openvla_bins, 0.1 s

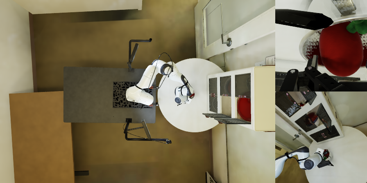R 626 30 1929, 63 -17 75, -24 -97 -2, 83. Camera 2016, -1 2 -100

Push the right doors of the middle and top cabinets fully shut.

128 128 117 128 128 128 236
